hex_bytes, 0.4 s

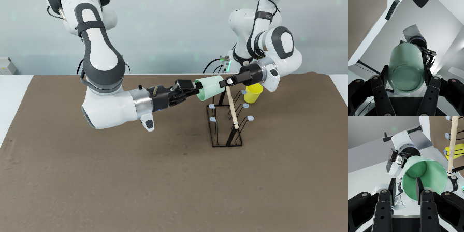R 81 543 509, 91 10 41, -21 95 23, 32. L 157 577 554, -92 0 -40, 24 -80 -55, 63. Camera 880, 1 81 59, 100 -1 0

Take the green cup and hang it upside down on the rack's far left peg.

7F07C667C89787E4C82ED8EA8796ABB38A717F9BC4
